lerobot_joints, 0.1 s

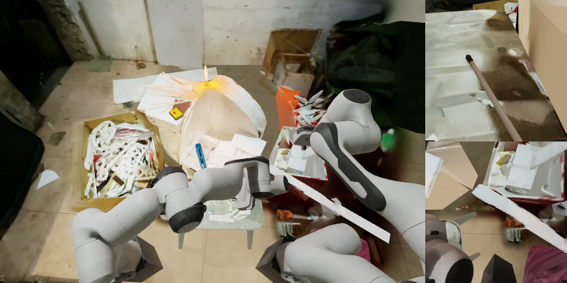R joints -33 -43 -20 -143 -13 101 59, 339 -403 416, -1 0 -100, -9 -100 0, 78. L joints -5 56 -5 -77 26 91 -113, 303 -129 40, 12 71 -70, 98 -18 -1, 72. Camera -103 -10 1154, 53 0 -85, 1 -100 1
{"right_j1.pos": -32.7, "right_j2.pos": -42.8, "right_j3.pos": -19.5, "right_j4.pos": -142.8, "right_j5.pos": -13.4, "right_j6.pos": 101.0, "right_j7.pos": 58.8, "right_grip.pos": 100, "left_j1.pos": -5.4, "left_j2.pos": 55.9, "left_j3.pos": -4.6, "left_j4.pos": -77.3, "left_j5.pos": 26.4, "left_j6.pos": 91.4, "left_j7.pos": -112.6, "left_grip.pos": 93}

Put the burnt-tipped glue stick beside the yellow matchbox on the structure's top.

{"right_j1.pos": -32.7, "right_j2.pos": -42.8, "right_j3.pos": -19.5, "right_j4.pos": -142.8, "right_j5.pos": -13.4, "right_j6.pos": 101.0, "right_j7.pos": 58.8, "right_grip.pos": 100, "left_j1.pos": -5.0, "left_j2.pos": 58.3, "left_j3.pos": -4.2, "left_j4.pos": -76.0, "left_j5.pos": 27.8, "left_j6.pos": 93.6, "left_j7.pos": -111.7, "left_grip.pos": 93}
